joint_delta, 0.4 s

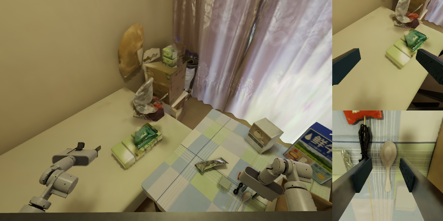R joints -91 81 106 -86 9 88 25, 333 -430 56, 0 0 -100, -66 -75 0, 45. L joints -82 -89 105 -98 20 43 -21, 530 420 187, 76 1 -65, -1 -100 -4, 94. Torso joints 425. Base. Camera 57 -2 949, 71 0 -71, 0 -100 0

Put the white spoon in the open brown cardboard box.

R500499501527500474497501 B500500500
